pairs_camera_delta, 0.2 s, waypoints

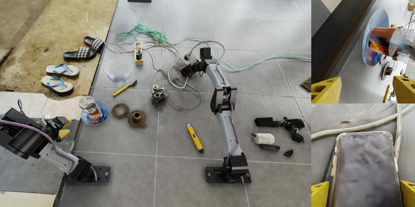R 202 -231 1150, -52 -7 85, 72 -58 39, 78. L -429 112 849, 54 -21 82, 38 -81 -45, 60. Camera 861, 2 -53 -85

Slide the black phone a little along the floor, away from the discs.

R: position x=+16 y=-1 z=+6 rotation rx=+0.1 ry=+0.5 rz=+1.0 grip=-11 | L: position x=+0 y=+0 z=+0 grip=+1
